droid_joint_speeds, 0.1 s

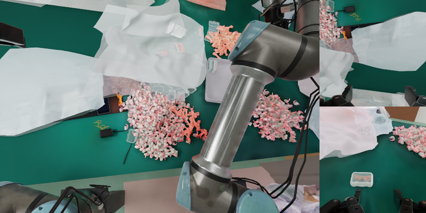R joints 64 -24 33 -64 -124 -40, 650 -582 51, -68 -29 -68, -42 91 3, 59. L joints 72 -127 112 -103 -81 -16, 373 313 432, 48 1 -88, -1 100 1, 88. Camera 90 11 771, 36 -5 -93, -5 -100 4

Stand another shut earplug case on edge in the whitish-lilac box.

[-0.04, 0.14, -0.23, 0.07, -0.02, -0.09, 0.33, 0.00, 0.00, 0.00, 0.00, 0.00, 0.00, 0.00]
